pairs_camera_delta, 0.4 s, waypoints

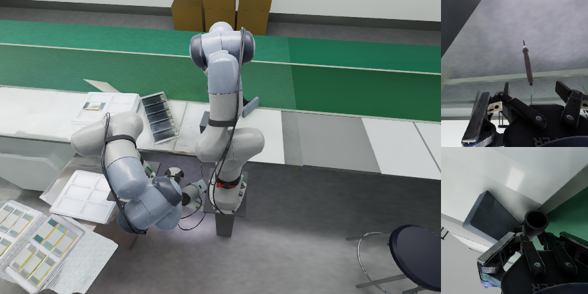R 166 -280 1309, 69 46 56, -23 -59 77, 26. L -123 250 1327, 17 0 99, -97 -19 17, 88. Camera 941, 0 -57 -82

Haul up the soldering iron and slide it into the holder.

R: position x=+3 y=-3 z=-9 rotation rx=-0.1 ry=-1.8 rz=+2.5 grip=-25 | L: position x=+1 y=-1 z=+15 grip=-18
